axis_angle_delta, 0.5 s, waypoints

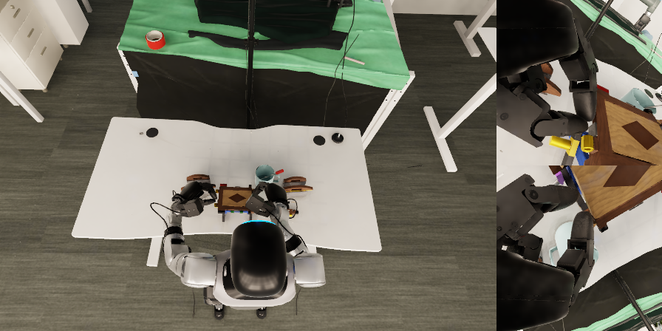R 300 -20 126, 15 59 -80, 98 0 19, 13, tips 4 74 129, 3 95 124, -44 44 62. L 298 137 118, -4 -74 -67, -87 35 -33, 0, tips 19 -79 125, 19 -80 127, -33 -36 59. Camera -133 37 1129, 50 -3 -87, -1 -100 2

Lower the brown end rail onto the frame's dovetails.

right position: 0.2 -1.4 1.3; rotation: -0.39 0.28 -0.87 1.6; gripper: 1.0; thumb: 0.0 0.0 0.0; index: 0.0 0.0 0.0
left position: 0.1 0.7 0.7; rotation: 0.14 -0.02 0.99 0.8; thumb: 0.0 0.0 0.0; index: 0.0 0.0 0.0
